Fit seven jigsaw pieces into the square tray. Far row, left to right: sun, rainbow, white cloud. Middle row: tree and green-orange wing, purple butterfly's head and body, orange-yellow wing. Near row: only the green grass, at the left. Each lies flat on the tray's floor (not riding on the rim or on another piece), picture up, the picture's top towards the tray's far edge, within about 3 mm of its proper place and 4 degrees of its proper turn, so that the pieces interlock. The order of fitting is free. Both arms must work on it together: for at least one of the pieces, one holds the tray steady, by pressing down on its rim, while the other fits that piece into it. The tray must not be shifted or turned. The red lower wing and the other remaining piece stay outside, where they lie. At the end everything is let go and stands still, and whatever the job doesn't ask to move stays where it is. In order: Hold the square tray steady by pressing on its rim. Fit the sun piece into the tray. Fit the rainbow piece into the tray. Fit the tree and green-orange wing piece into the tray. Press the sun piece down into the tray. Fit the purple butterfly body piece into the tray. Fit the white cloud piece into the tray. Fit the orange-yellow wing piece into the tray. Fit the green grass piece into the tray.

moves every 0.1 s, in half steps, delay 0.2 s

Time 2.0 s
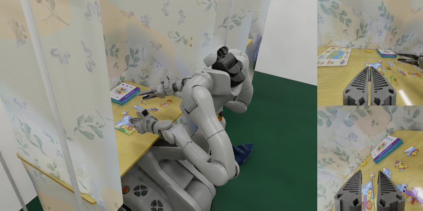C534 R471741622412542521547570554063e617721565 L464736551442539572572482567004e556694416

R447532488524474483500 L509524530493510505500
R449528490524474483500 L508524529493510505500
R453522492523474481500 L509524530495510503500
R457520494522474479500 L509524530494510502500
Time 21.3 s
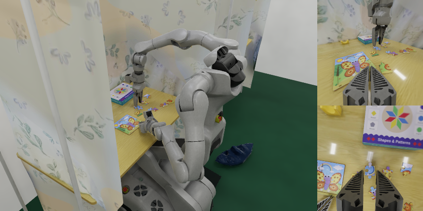C534 R467763632494600503544500590049e543648623 L475766583465549580591499540004e526711434

R504528495e491522487
R503510498
R500504497
R502502496
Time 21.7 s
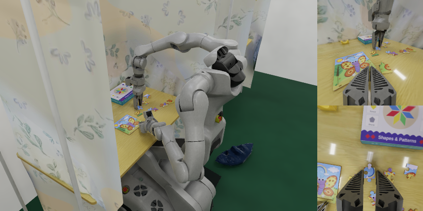C534 R467768633494600503544500590049e542652622 L475766583465549580591499540004e526711434

R503502493
R504502495
R504502495
R504502495
R504502495
R504502495e493502493
R504502495e493502493
R502502496e493502493
R502502496e493502493
R502502496
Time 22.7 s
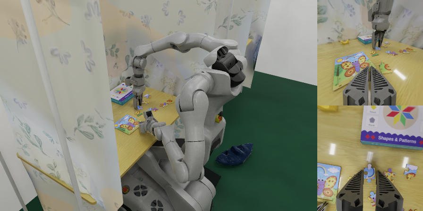C534 R466768633494600503544500590050e542653622 L475766583465549580591499540004e526711434

R502502496
R502502496
R502502496499500498485
R502502496499500498485
R504502499499500498494
R503502498
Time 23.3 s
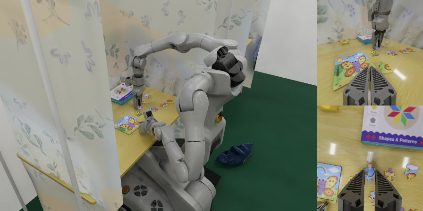C534 R466768633494600503544500590038e541653622 L475766583465549580591499540004e526711434

R504502499
R504502499
R503454500
R503406500
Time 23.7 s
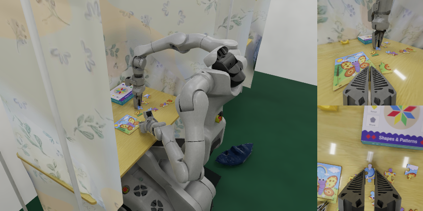C534 R466768633494600503544500590036e541652622 L475766583465549580591499540004e526711434

R495422511
R491464509
R494490502
R495492503
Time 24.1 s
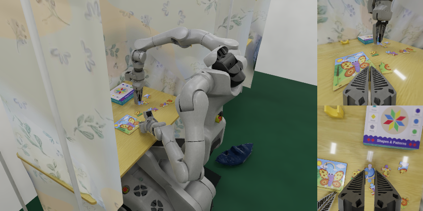C534 R467758632496600502544500590036e543646624 L475766583465549580591499540004e526711434

R495492503
R495492503
R495494503
R497496502
hold
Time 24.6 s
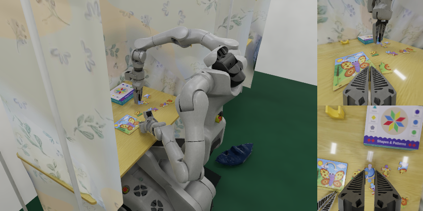C534 R467757632495600502544500590036e543645624 L475766583465549580591499540004e526711434

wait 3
R497500500e500500500
R493502500501498502500e499500498
R487506499502496503500e498502497
R479508498503492505500e494504495
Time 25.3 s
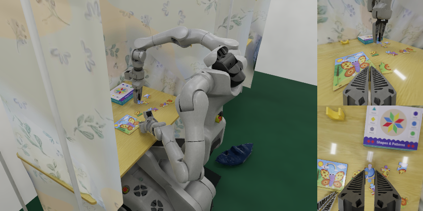C534 R466756633495600503544500590036e542645624 L475766583465549580591499540004e526711434

R471510494502488506500e491508491
R467514489503486508500e490510490
R465516488503484508500e490510490
R460516485501480509500e488512486
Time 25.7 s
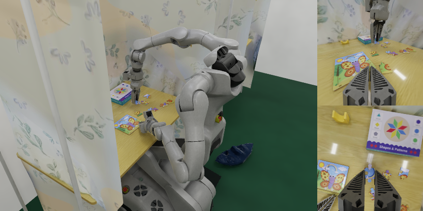C534 R462757633490599505538499593036e541646622 L475766583465549580591499540004e526711434

R456514482504478509500e487514485
R451514473503476510500e487514485
R454516466501472509500e484514482
R453514462501468509500e485516479
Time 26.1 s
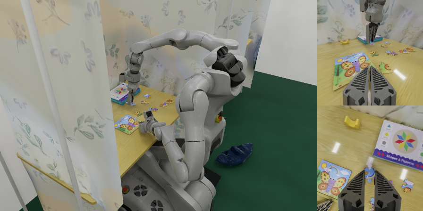C534 R453759630483598505524499597036e539648620 L475766583465549580591499540004e526711434

R452512456501468509500e484516477
R457514450502466506500e484516477
R461512445502464506500e484516474
R465512441501462504500e485518476
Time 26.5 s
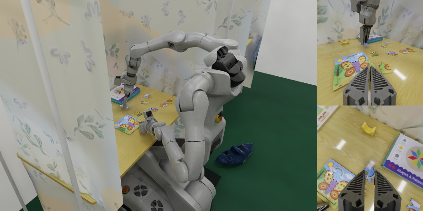C534 R443761624476597503501498600036e536650616 L475766583465549580591499540004e526711434

R474514440501462502500e484518474
R479512436500462500500e486518473
R486510436499462498500e486518473
R496512439500462497500e487516475
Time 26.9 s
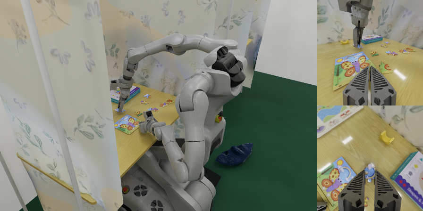C534 R436762613473596498474495597036e533653611 L475766583465549580591499540004e526711434

R503512442503462493500e489516474
R510512441501464492500e488516472
R513510446503466493500e490516475
R519510454503468490500e492516479
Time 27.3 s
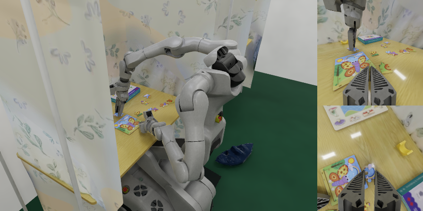C534 R435763602478597492449495586036e531655606 L475766583465549580591499540004e526711434

R525512460504470488500e491514474
R522510465505472489500e491512477
R525508473505476489500e494512482
R524506478506480491500e496512483
